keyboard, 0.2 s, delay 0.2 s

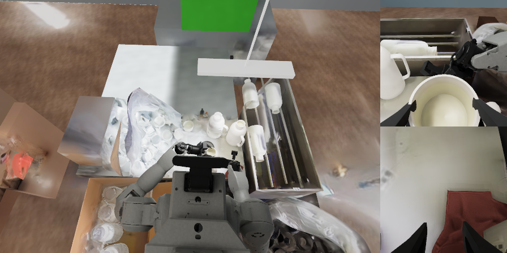R 310 1437 451, 9 90 42, 98 0 -21, 39. L 136 1173 440, 94 35 -1, -1 0 -100, 55. Camera 1521, 0 88 47, 100 0 0

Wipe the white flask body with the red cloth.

R> a3 f26 s5 L> x41
